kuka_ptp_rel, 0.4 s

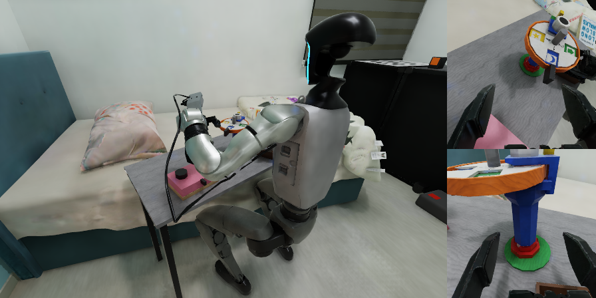R joints -36 -69 83 -23 44 -28 -42, 291 -67 185, 90 44 -5, 44 -90 0, 75. L joints -19 53 14 -15 -56 60 -44, 301 149 280, 51 -74 -45, -71 -65 26, 79. Camera -272 501 563, 70 -51 -49, -59 -81 0

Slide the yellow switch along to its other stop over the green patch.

R: PTP_REL {A1 0.42, A2 -0.23, A3 0.15, A4 -0.22, A5 -0.53, A6 -0.26, A7 -0.28}
R: GRIP(76.2)
L: PTP_REL {A1 1.65, A2 -0.12, A3 0.91, A4 -0.30, A5 0.12, A6 -0.89, A7 -0.28}
L: GRIP(79.1)
